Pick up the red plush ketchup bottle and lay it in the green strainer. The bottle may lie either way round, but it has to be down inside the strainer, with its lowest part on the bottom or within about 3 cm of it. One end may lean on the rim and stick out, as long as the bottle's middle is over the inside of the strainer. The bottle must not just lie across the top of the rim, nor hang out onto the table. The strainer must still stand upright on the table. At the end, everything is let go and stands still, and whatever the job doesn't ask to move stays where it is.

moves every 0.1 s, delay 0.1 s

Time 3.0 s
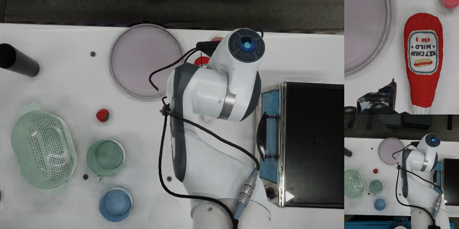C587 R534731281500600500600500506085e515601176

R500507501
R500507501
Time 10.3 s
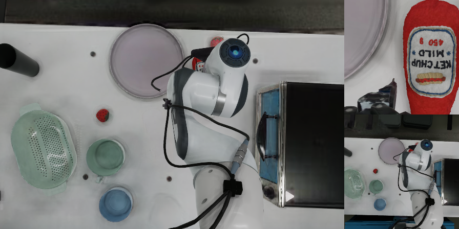C587 R533755284499600500599501514085e518614185

R501512501
R501509501
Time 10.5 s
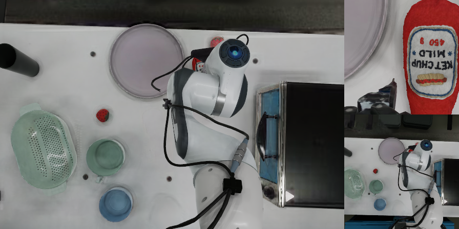C587 R533757284499600500599501514085e518615186

R501505501
R501505500
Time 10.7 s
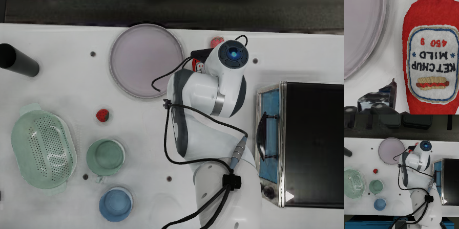C587 R533759284499600500599501514085e518616186

R501508500
R501508501
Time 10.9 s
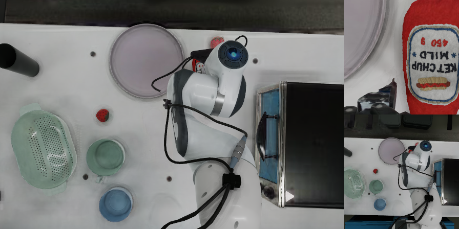C587 R533760284499600500599501514085e518617187

R501507501
R501504500
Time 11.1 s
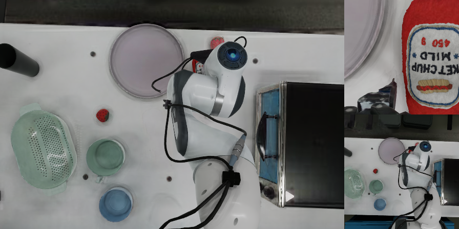C587 R533762284499600500599501514085e518618187

R501502500500500499460
R501499501500500499460
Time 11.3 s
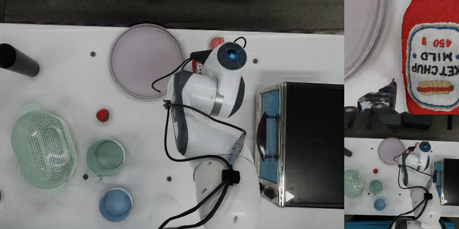C587 R533762284499600500599501514084e518618187

R500499500500500499460
R500500500500500500460
